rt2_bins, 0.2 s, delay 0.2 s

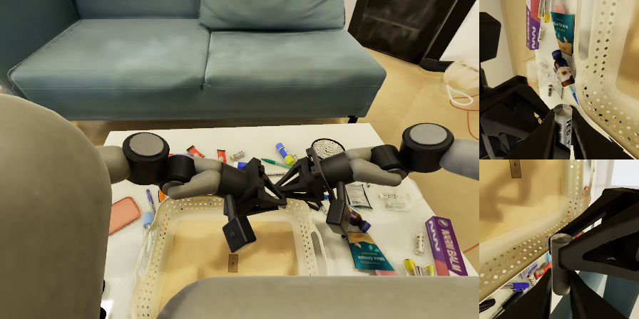R 345 -22 142, 0 85 -53, 0 53 85, 15. L 314 -16 145, 0 -85 -53, -1 53 -85, 14. Base. Camera 65 61 521, 69 -1 -72, 0 -100 1

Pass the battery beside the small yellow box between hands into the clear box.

0 128 128 128 128 128 128 244 128 128 128 128 128 128 255 128 128 128
